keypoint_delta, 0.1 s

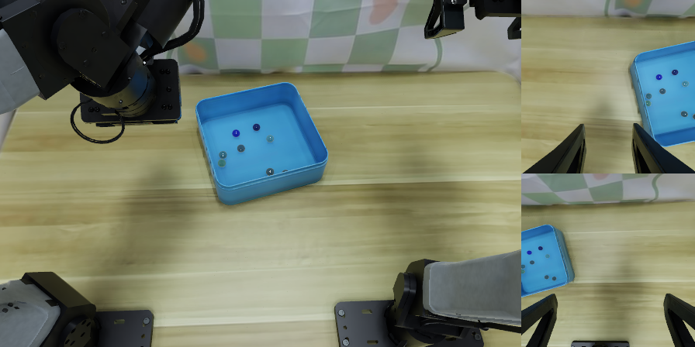R 251 264 360, -3 90 44, 100 2 3, 98. L -140 364 323, -10 85 52, 99 5 11, 43. Camera 557, 2 85 52, 100 -3 0

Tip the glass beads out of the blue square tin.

L531528496483492515494493505
